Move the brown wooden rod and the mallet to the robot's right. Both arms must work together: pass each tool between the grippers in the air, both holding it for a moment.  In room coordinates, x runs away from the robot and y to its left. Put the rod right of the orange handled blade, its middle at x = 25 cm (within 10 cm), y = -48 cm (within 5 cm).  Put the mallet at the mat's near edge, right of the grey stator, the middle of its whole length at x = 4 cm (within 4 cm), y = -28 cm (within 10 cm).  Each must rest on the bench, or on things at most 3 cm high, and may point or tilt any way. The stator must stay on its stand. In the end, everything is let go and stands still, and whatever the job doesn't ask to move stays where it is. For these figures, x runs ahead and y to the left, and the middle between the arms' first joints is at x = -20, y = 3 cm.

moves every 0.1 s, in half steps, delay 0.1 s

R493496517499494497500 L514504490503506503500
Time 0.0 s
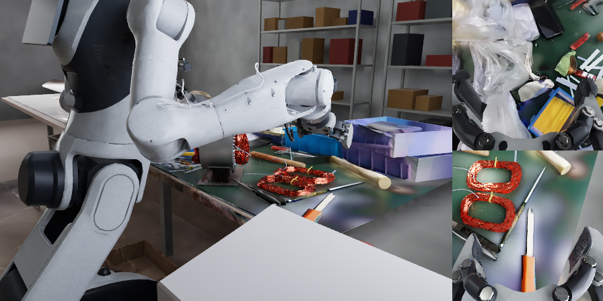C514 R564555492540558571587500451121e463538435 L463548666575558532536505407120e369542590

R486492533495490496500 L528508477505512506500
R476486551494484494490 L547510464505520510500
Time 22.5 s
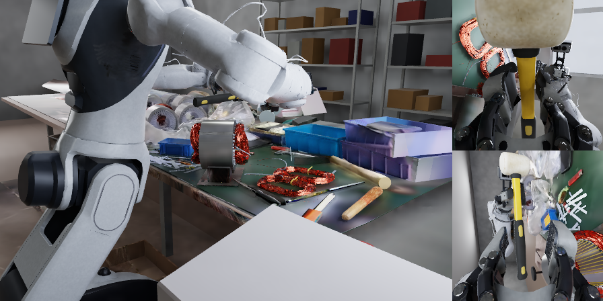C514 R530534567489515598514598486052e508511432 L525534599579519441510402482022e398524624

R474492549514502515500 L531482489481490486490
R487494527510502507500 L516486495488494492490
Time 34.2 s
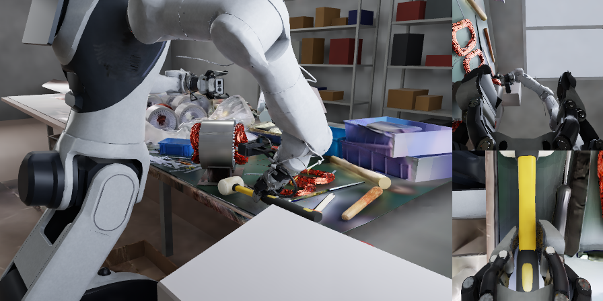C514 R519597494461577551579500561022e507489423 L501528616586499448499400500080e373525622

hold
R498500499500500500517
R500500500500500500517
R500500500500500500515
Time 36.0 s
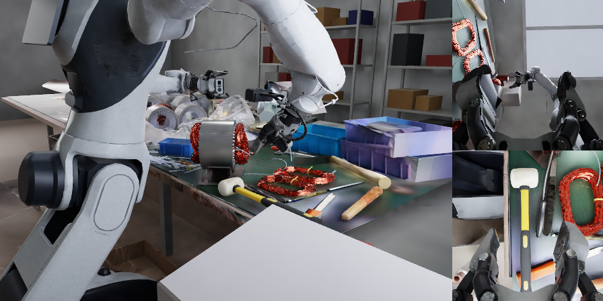C514 R524559493461576552579500561080e503459422 L501528616586499448499400500080e373525622

R495502496
hold
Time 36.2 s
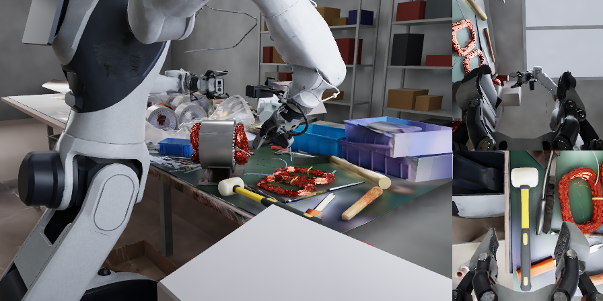C514 R523559492461576551579500561080e502457423 L501528616586499448499400500080e373525622

hold
hold
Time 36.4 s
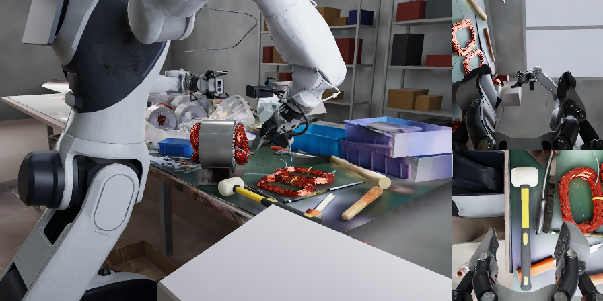C514 R523559492461577551579500561080e502457423 L501528616586499448499400500080e373525622

hold
hold
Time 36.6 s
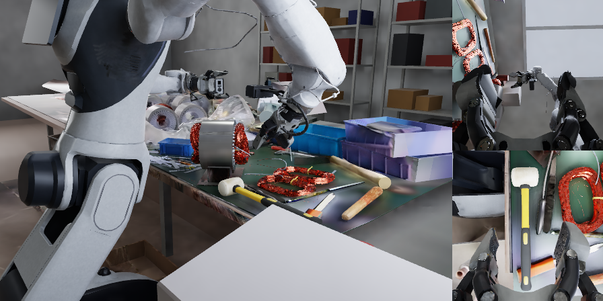C514 R523559492461577551579500561080e502457423 L501528616586499448499400500080e373525622

hold
hold
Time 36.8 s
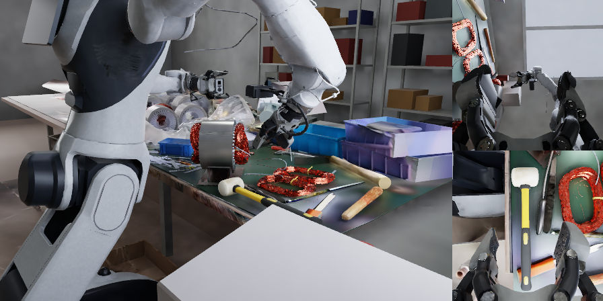C514 R523559492461576551579500561080e502457423 L501528616586499448499400500080e373525622

hold
hold
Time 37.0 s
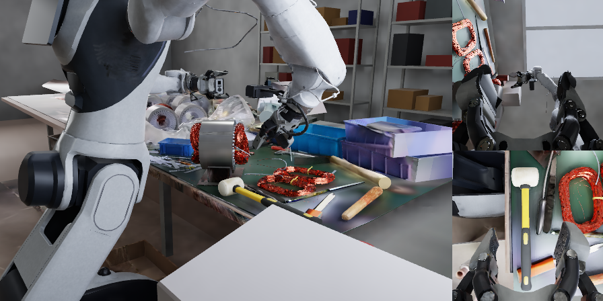C514 R523559492461577551579500561080e502457423 L501528616586499448499400500080e373525622

hold
hold
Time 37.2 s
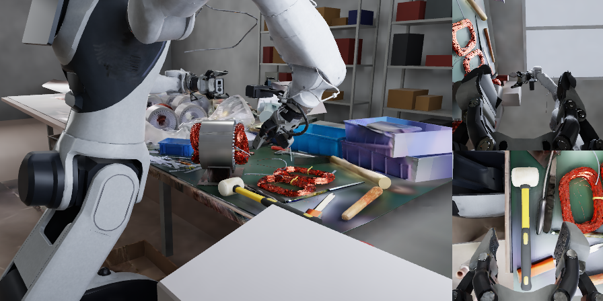C514 R523559492461577551579500561080e502457423 L501528616586499448499400500080e373525622

hold
hold
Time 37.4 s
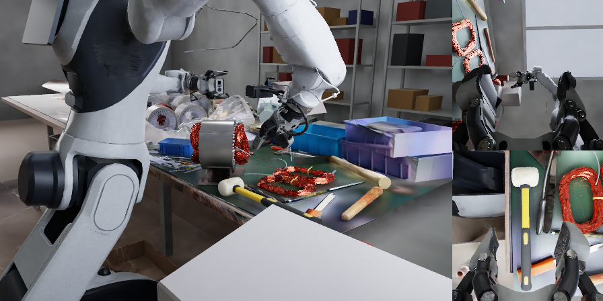C514 R523559492461577551579500561080e502457423 L501528616586499448499400500080e373525622

done
